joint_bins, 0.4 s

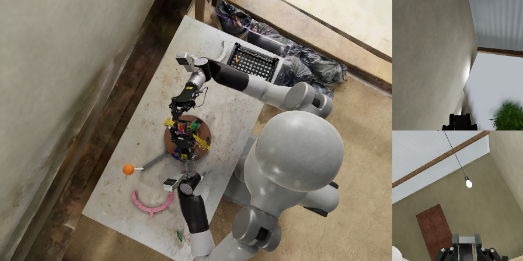R joints 21 16 -10 -97 66 37 59, 394 -16 532, 1 84 54, 89 24 -40, 20. L joints -17 49 51 -118 -79 -32 -25, 366 25 493, 45 -66 60, -88 -24 40, 29. Camera 256 127 1434, 6 -12 -99, -91 -42 0

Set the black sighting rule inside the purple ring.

128 128 128 128 128 128 128 0 118 119 129 129 131 136 139 112
